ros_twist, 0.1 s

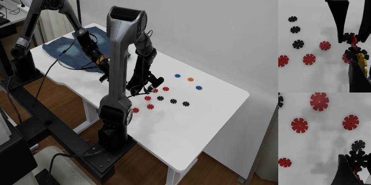R 245 -164 101, -4 22 -98, -100 -8 3, 31. L 237 -88 107, 7 -87 -49, -100 -8 1, 19. Camera -344 -717 794, 56 51 -66, 67 -74 0

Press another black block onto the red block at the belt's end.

right_twist: {linear: {x: 0.000, y: 0.000, z: 0.000}, angular: {x: 0.00, y: 0.00, z: 0.00}}
right_gripper: {position: 0.000}
left_twist: {linear: {x: -0.010, y: -0.002, z: 0.021}, angular: {x: -0.05, y: 0.05, z: 0.02}}
left_gripper: {position: 0.020}
